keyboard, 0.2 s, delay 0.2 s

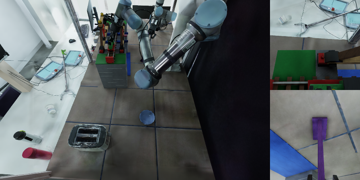R 162 782 1247, -33 76 -55, 86 0 -51, 37. L -199 554 859, -47 88 -1, -2 0 100, 25. Camera 1019, 1 82 57, 100 -1 0

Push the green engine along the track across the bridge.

L> a1 w11 l3
